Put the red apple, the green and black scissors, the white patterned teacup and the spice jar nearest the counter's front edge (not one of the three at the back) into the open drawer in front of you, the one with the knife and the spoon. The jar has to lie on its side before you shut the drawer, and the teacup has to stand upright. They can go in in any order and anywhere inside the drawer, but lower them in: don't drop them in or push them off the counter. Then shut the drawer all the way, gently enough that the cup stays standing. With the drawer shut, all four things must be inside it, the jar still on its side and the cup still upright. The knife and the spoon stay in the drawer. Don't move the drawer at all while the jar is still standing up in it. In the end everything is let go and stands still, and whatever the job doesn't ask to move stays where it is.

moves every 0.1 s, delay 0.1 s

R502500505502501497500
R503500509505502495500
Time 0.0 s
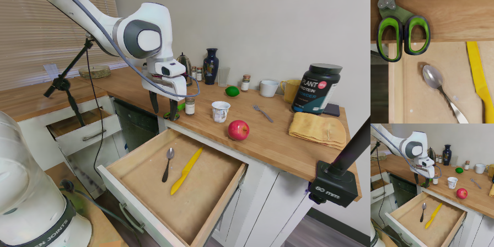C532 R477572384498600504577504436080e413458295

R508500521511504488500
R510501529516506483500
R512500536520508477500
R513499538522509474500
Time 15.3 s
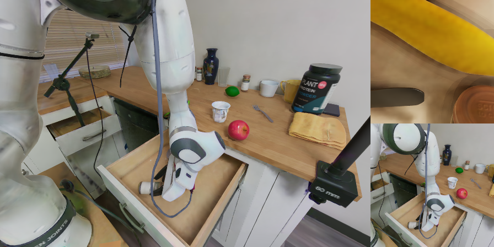C532 R465635349430571503496500400065e466481319

R504413535504488491487
R502415547505483487491
R500421555505480484495
R500426557505478482500
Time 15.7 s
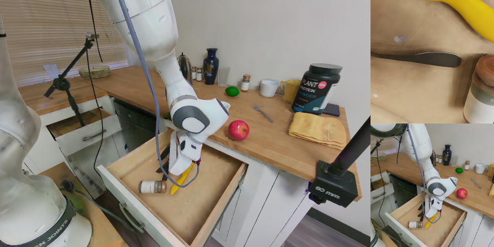C532 R471614360437578501507507401051e452470316

R502431557505477482500
R504435556505477482500
R507440558505477482500
R508445561505478482500
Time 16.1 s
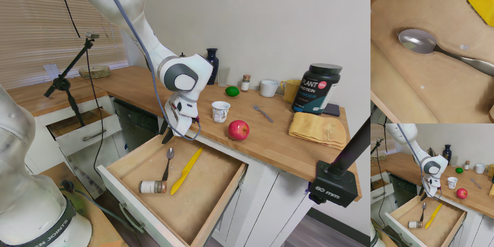C532 R474595381456590496532512406050e438464316

R510453566505478482500
R512460570505477481500
R514471574505477481500
R515480579506478481500
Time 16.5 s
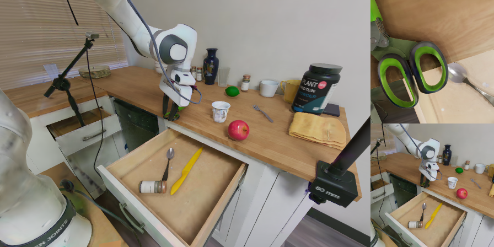C532 R478581402476597495555509417050e434463317

R514490575506481484500
R513497569505483486500
R511502553503487490500
R508503540502491493500
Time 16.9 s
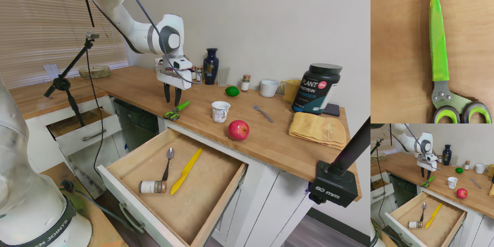C532 R483576423495600499572503431050e437466323

R504502525501495496500
R502500514500498498500
R499498507
R498497504
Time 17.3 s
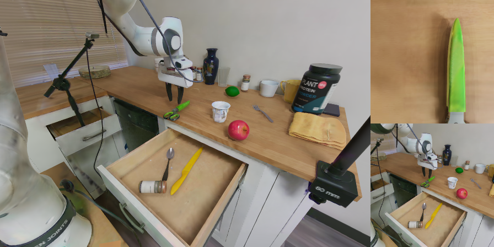C532 R485577430499600501576501435050e440469328

R496497502
R496497501
R496498501
R496498501
R496498501
R496498501
R496498501
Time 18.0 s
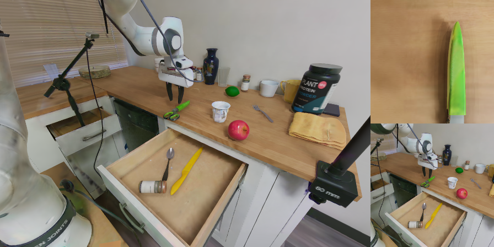C532 R485577431499600501576501435050e441469328

R495498500
R496498500
R498499499
R499499498
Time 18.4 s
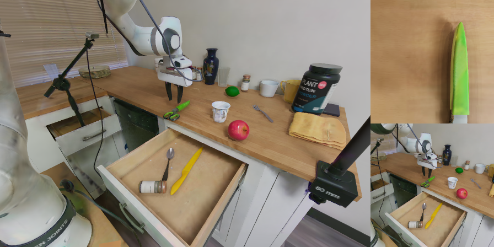C532 R484577431500600501576501435050e440469328

R499499497
R499499497
R499499497
R499499497
R499499497
R499499497
R499499497
R499499498
R500499498
hold
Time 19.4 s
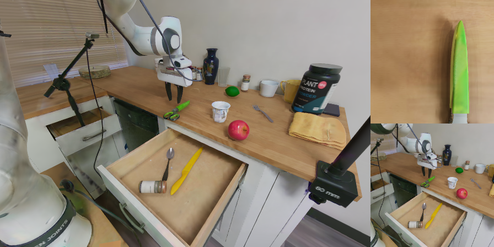C532 R484577431500600500576500435050e441469328

hold
R503506502
R506512505
R509525509
R512536514501501500500
R511539513
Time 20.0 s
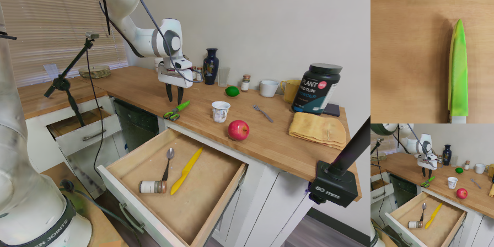C532 R485579431500600499576499435050e441470329

R509538513
R506531510
R505524509
R504514508
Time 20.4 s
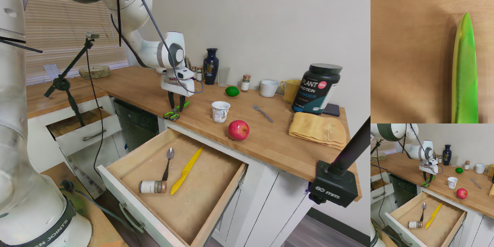C532 R487590432499600498575500434050e447475333

R504507507
R504503507
R504502507
R503502505
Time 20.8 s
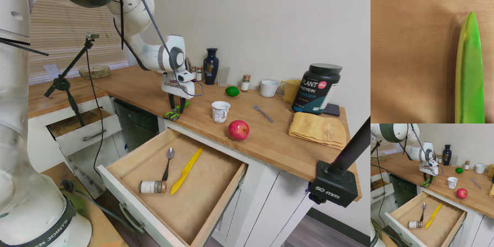C532 R487592433499600499575500434050e448476334

R502502504
R502503503
R502503503
R501503502
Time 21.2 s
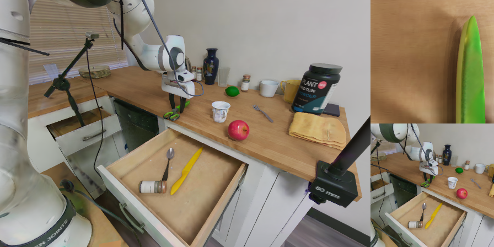C532 R487592434500600500575500434050e447476335

R501503502
R501502501
R501502501
hold
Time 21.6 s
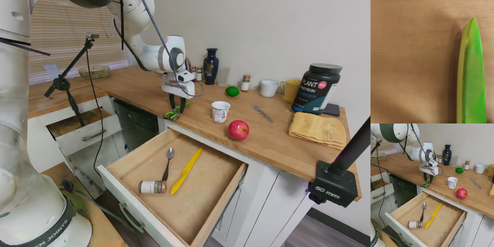C532 R487593434500600500575500434050e448476335

hold
R500501500500500500492
R500501500500500500492
R500501500500500500485
R500501500500500500485
R500501500500500500485
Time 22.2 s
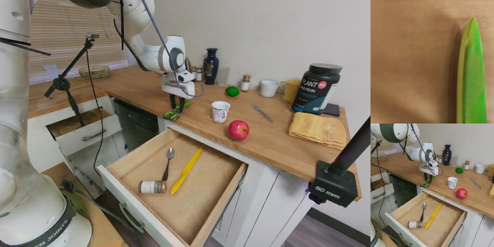C532 R487593434500600500575500434034e448476335

R500501500500500500485
R500501500500500500485
R501500500500500500487
R501500500500500500492
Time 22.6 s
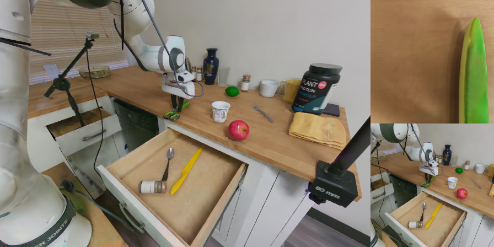C532 R487593434500600500575500434020e447476335

R501500500500500500492
R501500500500500500492
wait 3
R500492500
R500483500
R502462494
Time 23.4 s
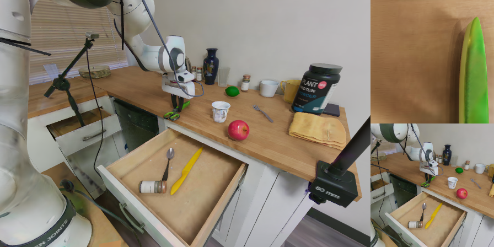C532 R488593434500600500575500434020e447476335

R503443486
R507442460499496501490
R509448436499492502490
R511466416499489502490
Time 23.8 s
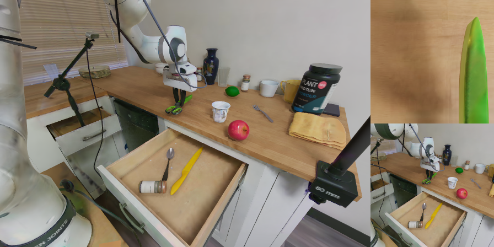C532 R492582432502600501576499435020e444472331

R511481404498488502490
R509491400498488502490
R508494402500488502490
R508495405501488501490
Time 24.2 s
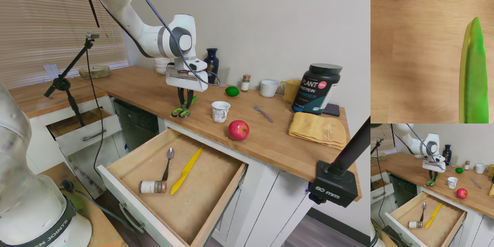C532 R500577409501600499582499443020e437465319

R509494407502487501490
R509497409502488500490
R509499411503488500490
R508511416503487500490
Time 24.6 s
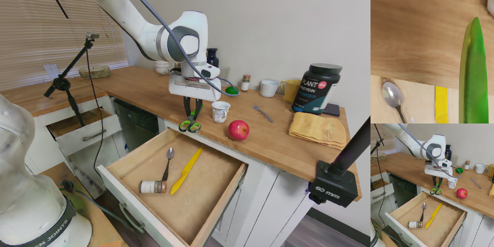C532 R507577382499600498588499453020e429461310

R507522420503486500490
R503542437503484500490
R500558452503484500490
R495572473502485500490
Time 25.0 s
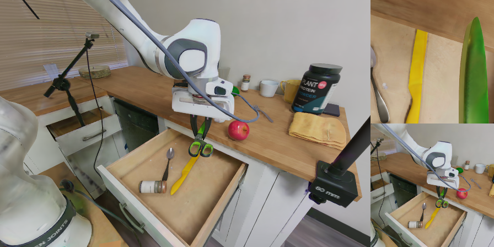C532 R512585359500600498594499466020e427460306

R494581488502486501490
R495586496501487501490
R498588498501489501490
R500586498501492500490
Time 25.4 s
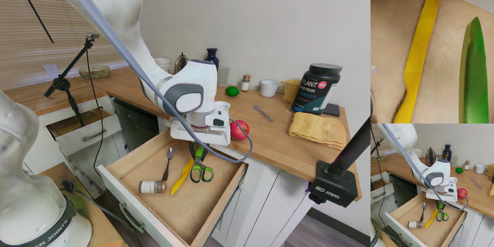C532 R510608355500600500597500478020e439464310

R502582498501495500490
R503570499
R504558502
R505540504
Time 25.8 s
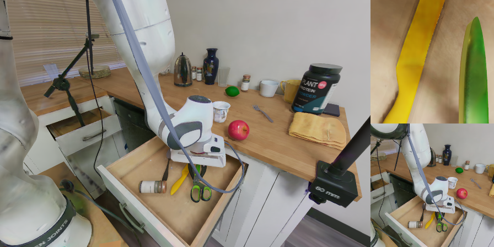C532 R509632353499600500599501483020e457474318

R505527505
R504517504
R504511503
R503505502
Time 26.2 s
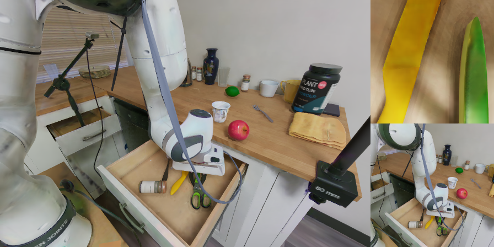C532 R510642354499600500599501484020e465481322

R502502502
hold
hold
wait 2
R500500501500501500527
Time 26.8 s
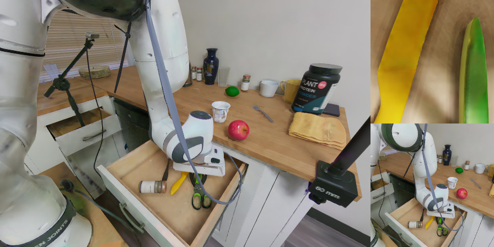C532 R510643354499600500599501483020e466482323

R500500501500501500527
R499500500500500500518
hold
hold
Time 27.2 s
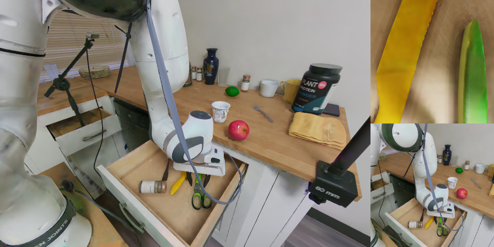C532 R511643355500600500599500483045e466482323

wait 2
R499490499
R499481499
R499466499
R498451498
R494432496499500502506
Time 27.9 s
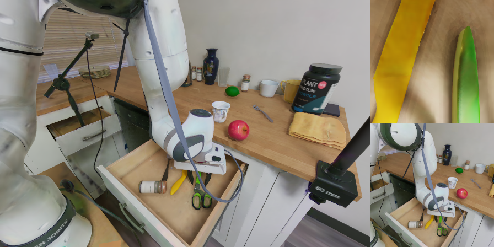C532 R512640356501600501599499483045e464480322

R491417494499500503506
R488406492499498504500
R486401491499496505500
R484400490500494506500
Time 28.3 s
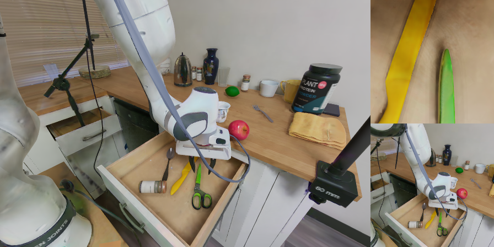C532 R514620357501600500599499483051e451470315

R483402491500493507500
R488405498500492507500
R495408506501491508500
R508418522501490509500
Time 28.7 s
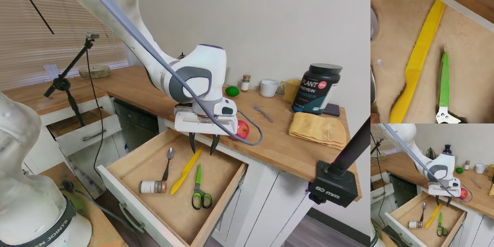C532 R514593356497600499599503488051e433461307

R519428535502490510500
R531447550502490510500
R540462560502490511500
R546478568502491511500
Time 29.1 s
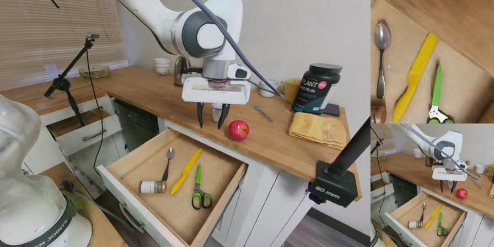C532 R521570363495600498600505496051e430461307

R552489572502491512500
R555494572501491511500
R557495570500491511500
R552494563500491510500
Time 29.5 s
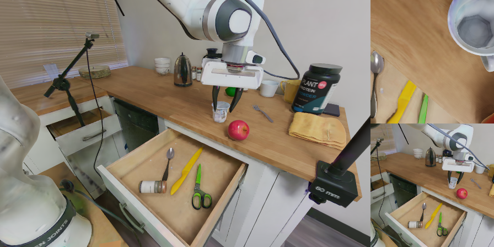C532 R536565382489599499599511503051e448468315

R546493557500492509500
R535493545500494507500
R526493534501495506500
R514493522501496505500
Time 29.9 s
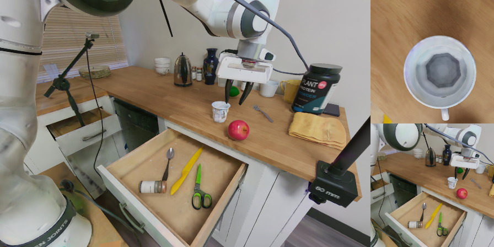C532 R549565397484599498598516508051e464482325

R506492513501497505500
R500492507501497504500
R496491505501497504500
R494492504501497504500
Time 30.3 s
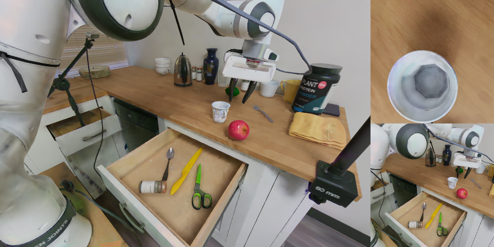C532 R553565400483599498598517508051e469488329

R493492503500497504500
R493493503500497504500
R493494503500497504500
R493494503501497503500
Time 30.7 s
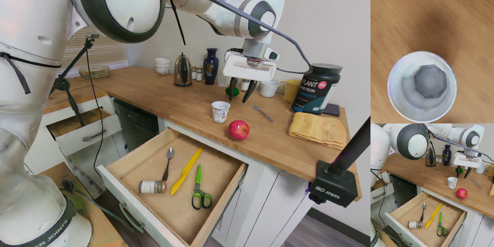C532 R553564400483598498598517508051e469488329

R493494502501497503500
R493494502501497503500
R493494502501497503500
R493494502501497503500
R493494502501497503500
R493494502501497503500
R494494501501497503500
R496495500501498503500
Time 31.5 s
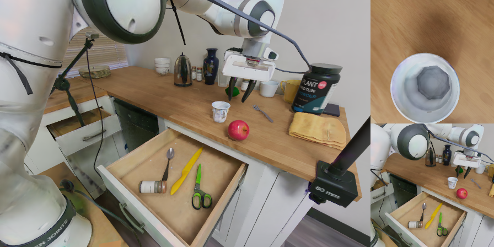C532 R552564401482598498598518509051e469489329

R498497500
hold
hold
hold
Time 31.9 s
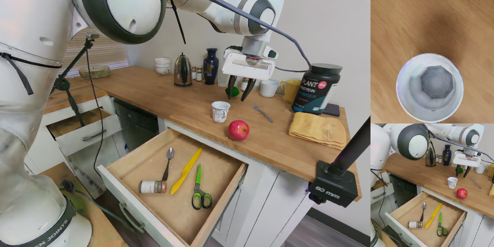C532 R551563401481598497598519510051e469489329

hold
hold
hold
hold
hold
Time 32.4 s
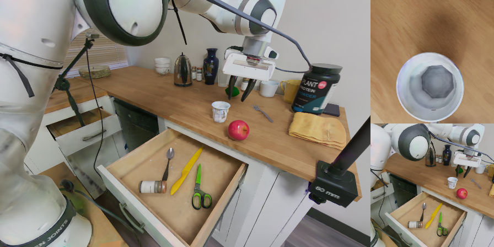C532 R551563401480598497597520511051e470489329

hold
hold
hold
hold
